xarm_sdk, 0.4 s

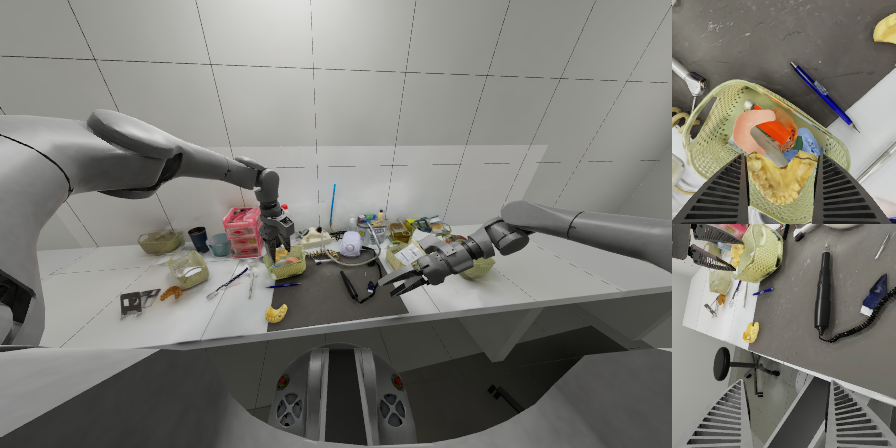R 184 -144 140, 0 81 -59, 25 -57 -78, 80. L 397 254 107, 13 0 -99, -81 58 -10, 70. Base. Camera -244 24 591, 89 0 -47, 0 -100 1
right.set_servo_cartesian([184.3, -143.9, 140.2, -126.9, -12.0, 8.6])
right.set_gripper_position(569)
left.set_servo_cartesian([397.1, 254.4, 107.2, -174.0, 4.6, -125.2])
left.set_gripper_position(492)
base.move(0.0, 0.0, 0.0)

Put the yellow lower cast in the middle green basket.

right.set_servo_cartesian([184.6, -144.1, 140.0, -126.9, -11.9, 8.6])
right.set_gripper_position(580)
left.set_servo_cartesian([399.0, 256.6, 96.6, -174.1, 4.7, -125.2])
left.set_gripper_position(205)
base.move(-0.2, 0.1, 0.0)
